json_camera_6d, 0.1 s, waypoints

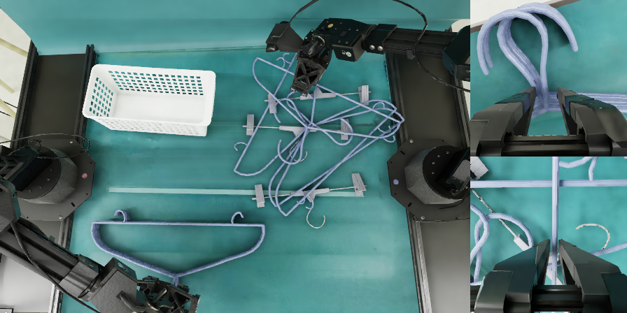R 193 -206 836, 4 22 97, 47 -87 18, 3. L -149 303 700, 0 24 97, -97 -24 6, 18. Camera 799, -1 -26 -97
{"right": {"position": [0.193, -0.206, 0.836], "rotation": [-0.883, -0.449, 0.138, 0.468, -0.866, 0.178], "gripper": 0.003}, "left": {"position": [-0.149, 0.303, 0.700], "rotation": [-0.249, 0.940, -0.231, -0.968, -0.242, 0.060], "gripper": 0.018}}

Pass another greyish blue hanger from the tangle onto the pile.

{"right": {"position": [0.192, -0.221, 0.778], "rotation": [-0.887, -0.443, 0.131, 0.460, -0.870, 0.178], "gripper": 0.000}, "left": {"position": [-0.149, 0.287, 0.642], "rotation": [-0.237, 0.943, -0.235, -0.971, -0.228, 0.064], "gripper": 0.024}}
